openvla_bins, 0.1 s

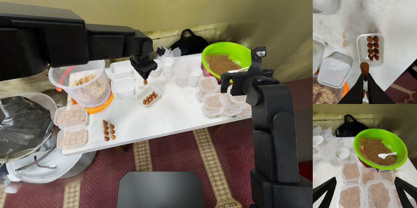R 284 -99 487, 6 -48 87, 99 -7 -10, 99. L -49 -119 610, 2 52 86, 64 65 -41, 7. Base. Camera 623, 0 -50 -87

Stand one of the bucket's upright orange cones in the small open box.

128 128 128 128 128 128 253 129 128 131 129 132 132 4 128 128 128
